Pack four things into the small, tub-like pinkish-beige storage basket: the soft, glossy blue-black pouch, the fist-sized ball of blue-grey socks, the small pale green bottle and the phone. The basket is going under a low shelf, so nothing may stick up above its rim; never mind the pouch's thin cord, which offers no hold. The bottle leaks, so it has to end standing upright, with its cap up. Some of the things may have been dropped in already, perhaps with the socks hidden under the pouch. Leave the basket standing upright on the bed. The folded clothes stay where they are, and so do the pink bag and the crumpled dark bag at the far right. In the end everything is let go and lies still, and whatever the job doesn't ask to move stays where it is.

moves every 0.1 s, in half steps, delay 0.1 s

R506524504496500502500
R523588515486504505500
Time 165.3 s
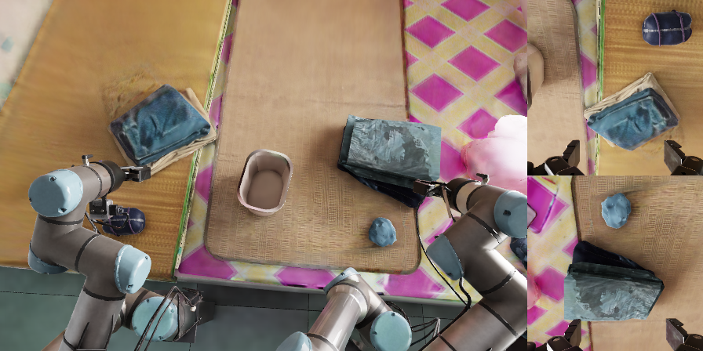C569 R615708322502588548400499506088 L417703332502587549400500504088

R537682524470506508500
R541782524455508511500
R533750518460508508500
R514808499450508509500
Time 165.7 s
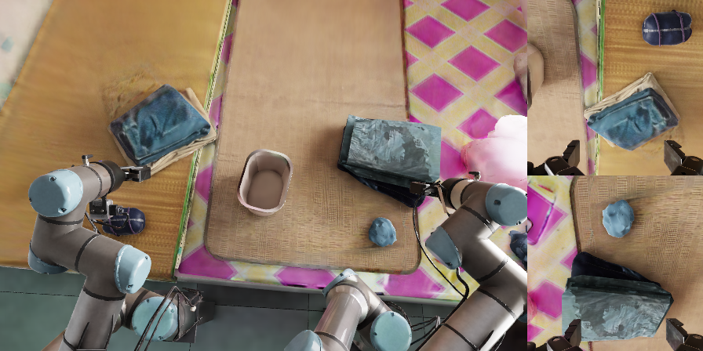C569 R619725325500592539400497509088 L417703332502587549400500504088

R502732492462506504500
R482774467454506503500
R482706467466504502500
R467736444460504500500
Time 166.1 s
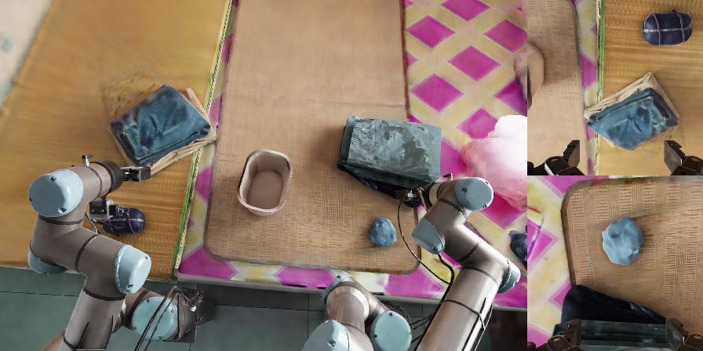C569 R621754325499597524401496512088 L417703332502587549400500504088

R458730426460504498500
R456700426464502496500
R465644442472502498500
R476588461482500497500
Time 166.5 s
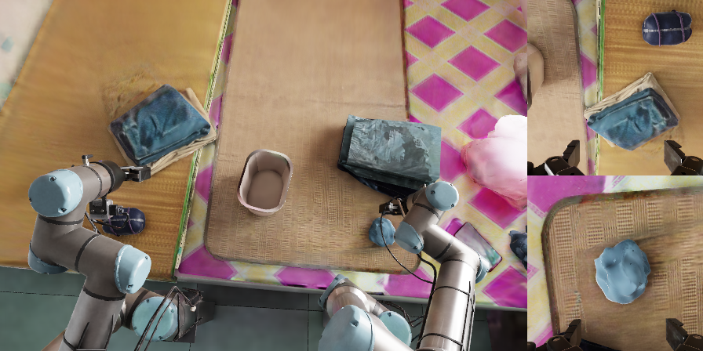C569 R617781319499600508401498514088 L417703332502587549400500504088

R487548479490500499500
R493524488
R498512494
R498506496
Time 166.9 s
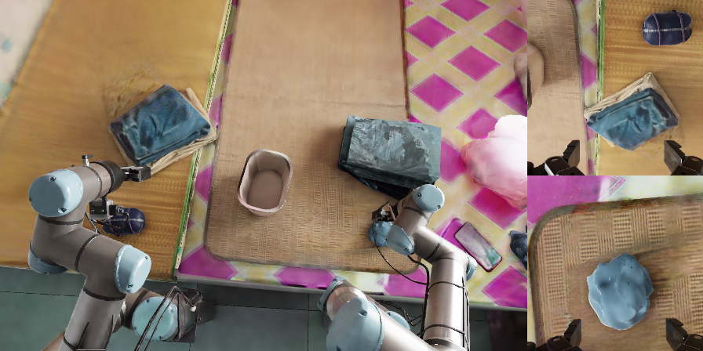C569 R614792314500600500401500514088 L417703332502587549400500504088

hold
hold
hold
hold
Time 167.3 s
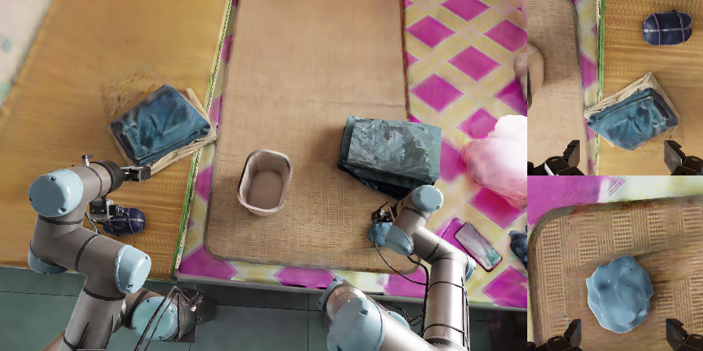C569 R614793313500600500401500514088 L417703332502587549400500504088

hold
R500506494
R499516486
R499524478500498500500
R501530474
R499532474500496500500
R499532476
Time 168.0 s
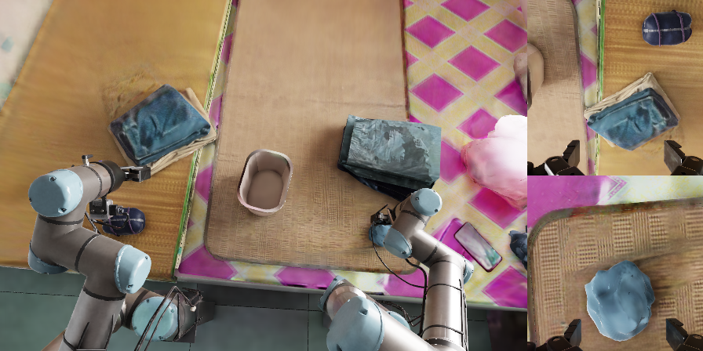C569 R613795311500600500401500514088 L417703332502587549400500504088

R499530478
R499528484
R501528488
R502526492
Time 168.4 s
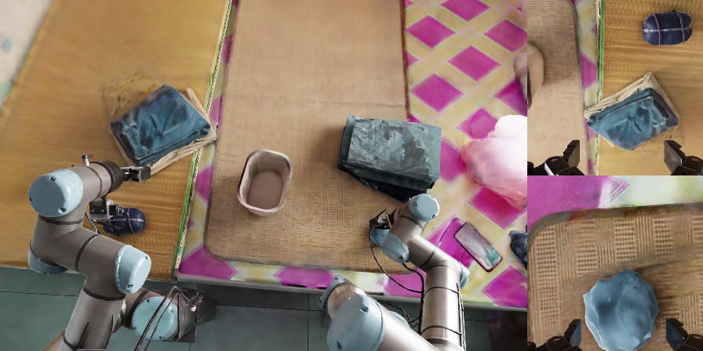C569 R613799309500600500401500513088 L417703332502587549400500504088

R502526494
R500524496
R500522496
R500518498
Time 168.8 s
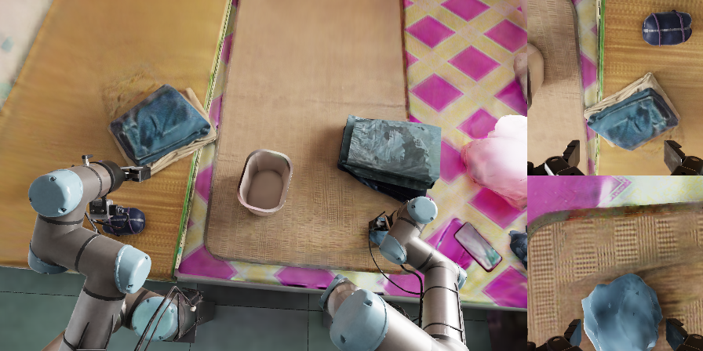C569 R613802308500600500401500513088 L417703332502587549400500504088

R500516498
R502514498
R502514500
R502514500
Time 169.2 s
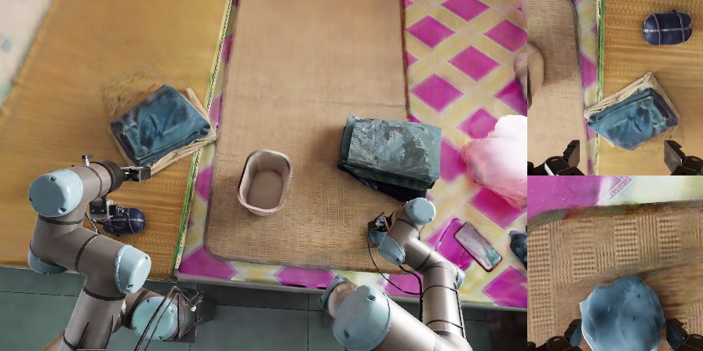C569 R613804308500600500401500513088 L417703332502587549400500504088

R502512500
R500512500
R500510500
R500510500
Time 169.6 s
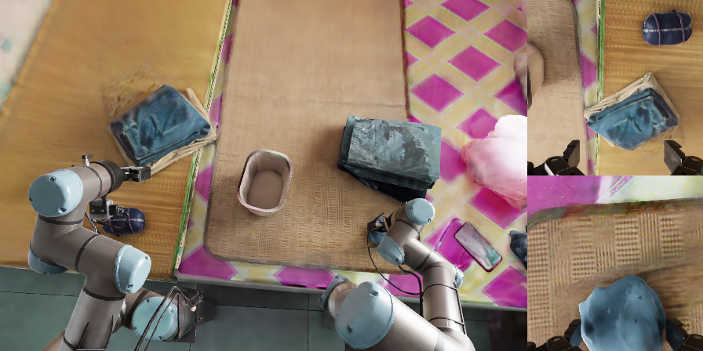C569 R613805308500600500401500513088 L417703332502587549400500504088

R500510500
R500510500
R500508500
R500508500
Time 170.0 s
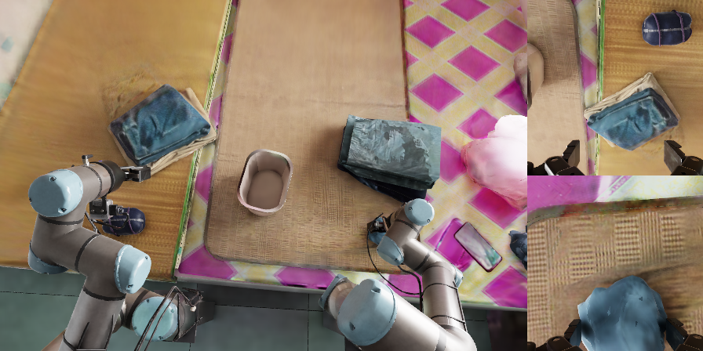C569 R613806308500600500401500513088 L417703332502587549400500504088

R500508500
R500508500
R500510500
R500508500
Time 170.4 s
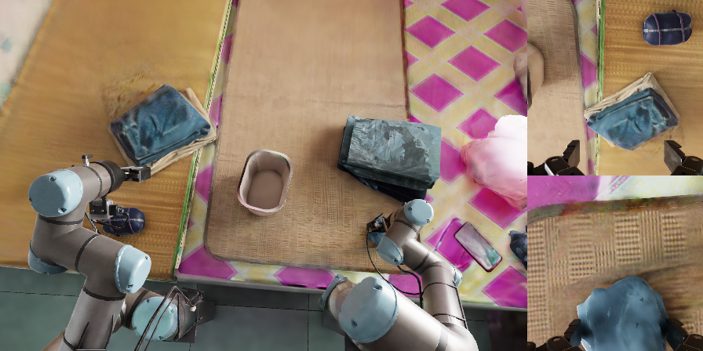C569 R613807308500600500401500513088 L417703332502587549400500504088

R500506498
R500504498
hold
hold
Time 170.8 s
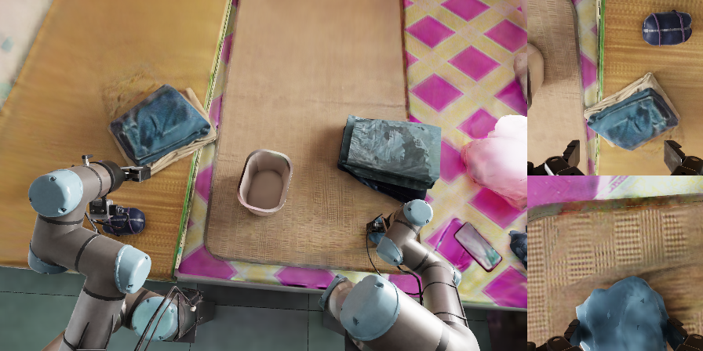C569 R613808308500600500401500513088 L417703332502587549400500504088

hold
R502500500500498500460
R502500500500498500460
R502500500500498500460
hold
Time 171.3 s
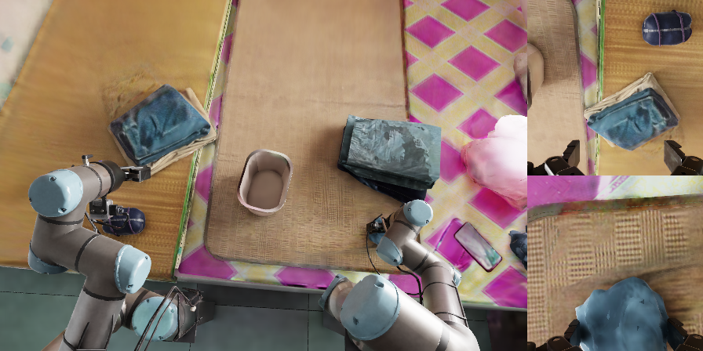C569 R613808308500600500401500512086 L417703332502587549400500504088

R500500500500500500460
R500500500500500500460
R500500502500500500460
hold
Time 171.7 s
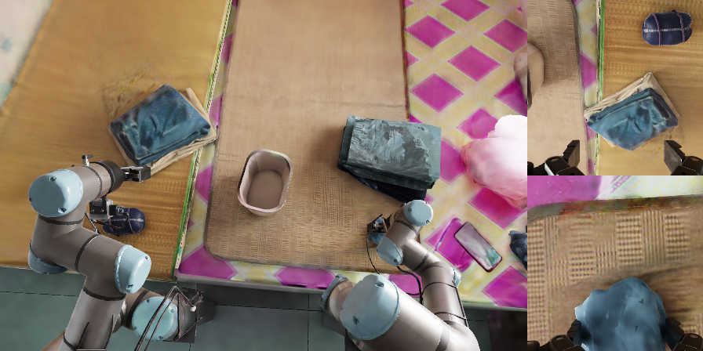C569 R613808308500600500401500512084 L417703332502587549400500504088

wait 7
R494488504
R481454513
R461410522
R439368526
R427348522
R431362514
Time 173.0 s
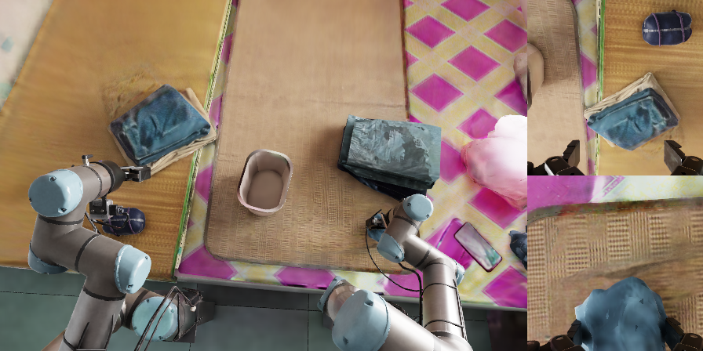C569 R610799310500600500401500512084 L417703332502587549400500504088

R448398505
R466436500
R482466499
R492482498
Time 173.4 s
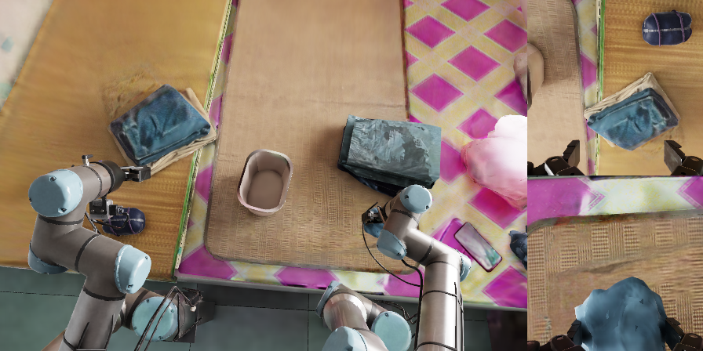C569 R603786311500600500401500512084 L417703332502587549400500504088

R496492500
hold
hold
hold
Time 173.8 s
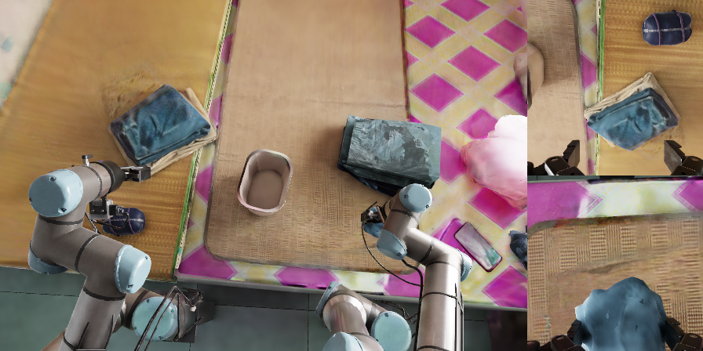C569 R602784311500600500401500512083 L417703332502587549400500504088

hold
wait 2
R496500506500496500490
R481488523500480500490
R457474551500454500490
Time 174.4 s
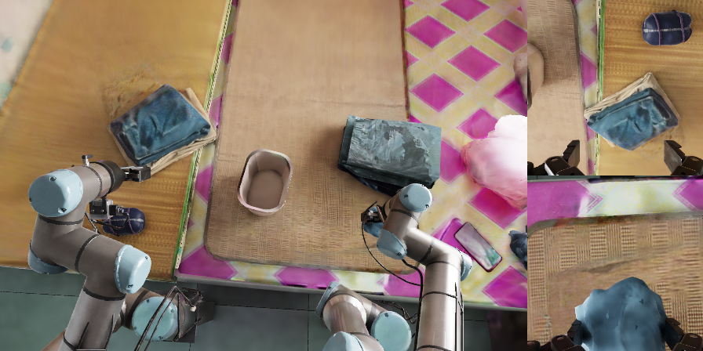C569 R602784312500600500401500512083 L417703332502587549400500504088

R423454585500426500490
R382440615500396500490
R336430638500370500490
R288424648500350500490
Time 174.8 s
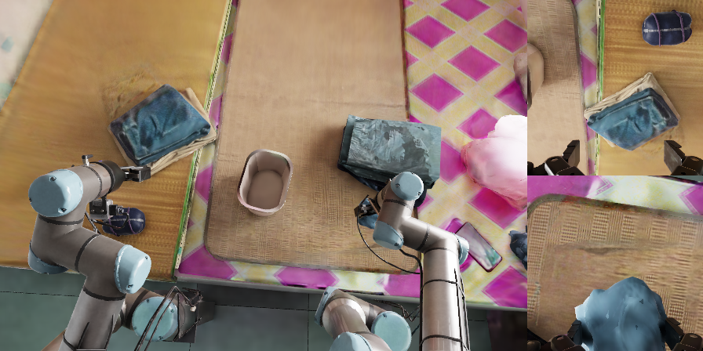C569 R596781318500600500400500491083 L417703332502587549400500504088

R320442617500380500490
R284442611500370500490
R249446597500364500490
R294458572500390500490
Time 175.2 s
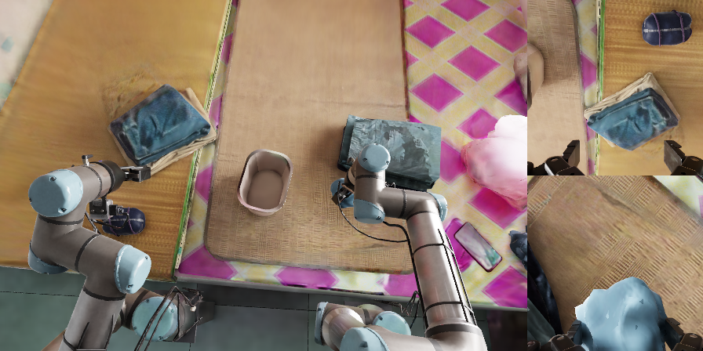C569 R571772336500600500425500434083 L417703332502587549400500504088

R257458560500380500490
R234462541500376500490
R285470526500402500490
R268474509500398500490
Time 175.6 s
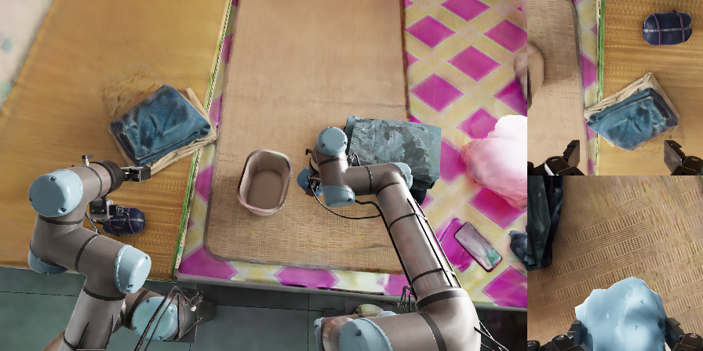C569 R547767344500600500460500408083 L417703332502587549400500504088

R273478493500402500490
R285482484498408500490
R323486480498426500490
R379490483498450500490
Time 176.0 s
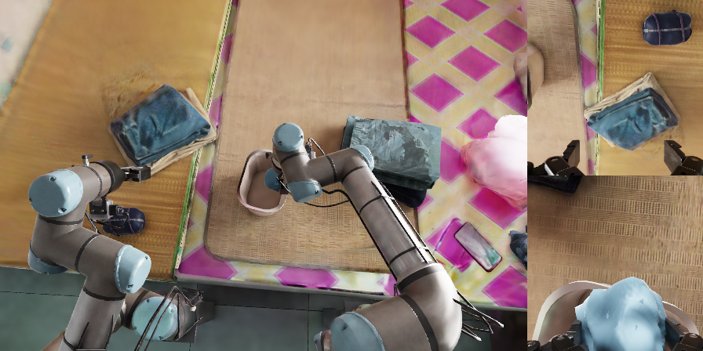C569 R516764346500600500506500400083 L417703332502587549400500504088

R427494486500470500490
R461496492500484500490
R482498495500492500490
R492498496
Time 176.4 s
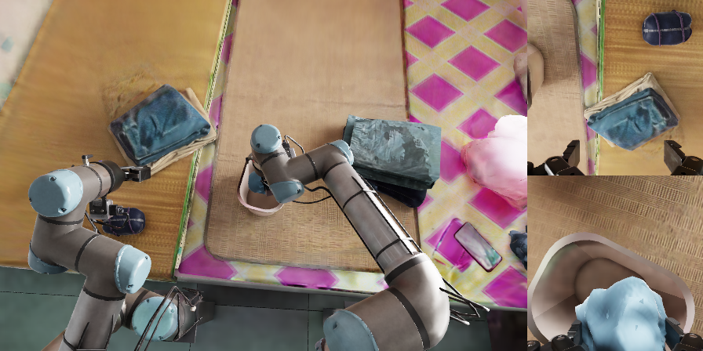C569 R505764344500600500522500403083 L417703332502587549400500504088

R496498498
hold
hold
hold
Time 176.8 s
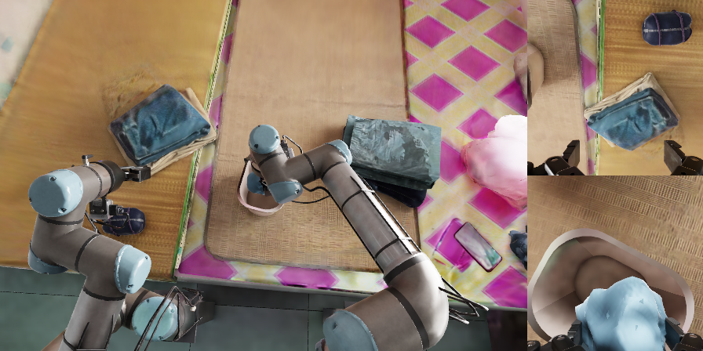C569 R504763344500600500524500403083 L417703332502587549400500504088

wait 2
R498524504
R497586510
R495664514
R498732508
R504758498
R508704494
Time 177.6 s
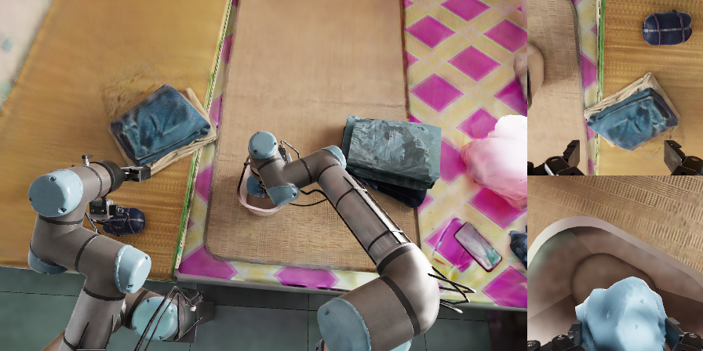C569 R503775345500600500524500403083 L417703332502587549400500504088

R509662487
R509602489
R506560492
R504534496
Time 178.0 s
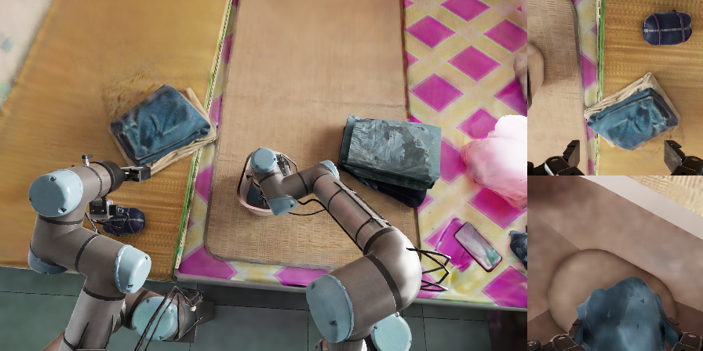C569 R504800344500600500524500403082 L417703332502587549400500504088

R504518498
R502510498
R502506498
hold
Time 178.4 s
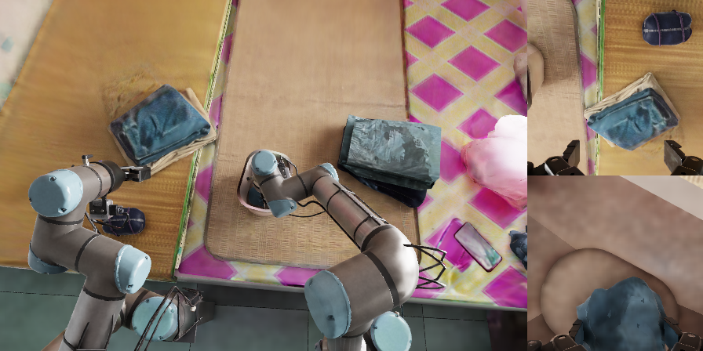C569 R504803344500600500524500403081 L417703332502587549400500504088

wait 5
R500500500
R500502500
R500504500
R500506500
R500508500
R500510500
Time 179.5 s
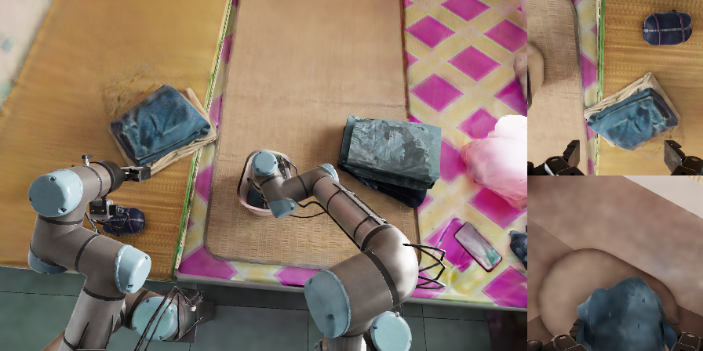C569 R504804344500600500524500403081 L417703332502587549400500504088

R500510500
R500510500
R500510500
R500510500
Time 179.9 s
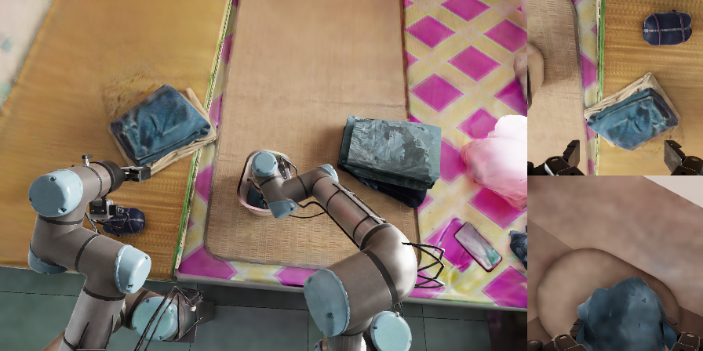C569 R504805344500600500524500403080 L417703332502587549400500504088

R500510500
R500508500
R500506500
R500504500
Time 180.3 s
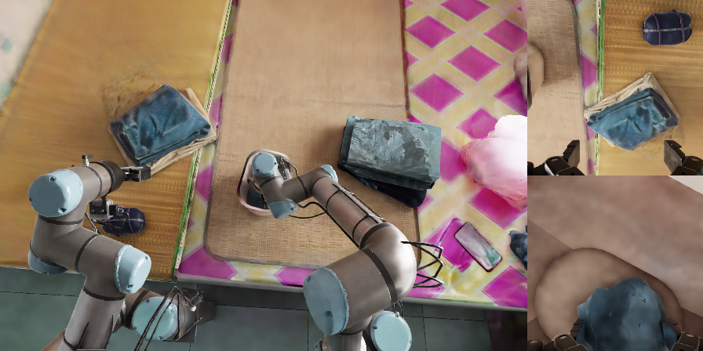C569 R504806344500600500524500403080 L417703332502587549400500504088

hold
hold
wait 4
R500500500500500500514
R500498500500500500508
